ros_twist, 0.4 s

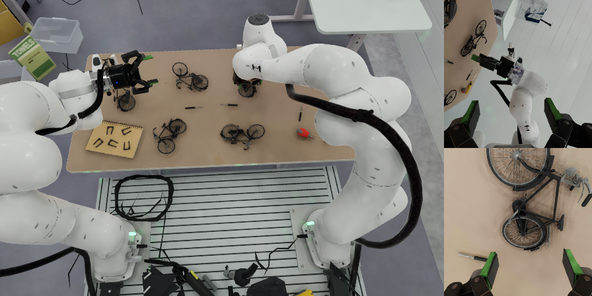R 585 -150 53, 0 0 -100, 21 -98 0, 81. L 544 212 231, 36 -92 -14, 44 4 90, 81. Camera -143 4 1028, 41 -2 -91, -5 -100 0

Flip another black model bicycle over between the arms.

right_twist: {linear: {x: 0.000, y: 0.010, z: -0.082}, angular: {x: 0.00, y: 0.00, z: 0.00}}
right_gripper: {position: 0.081}
left_twist: {linear: {x: 0.000, y: 0.000, z: 0.000}, angular: {x: 0.00, y: 0.00, z: 0.00}}
left_gripper: {position: 0.081}
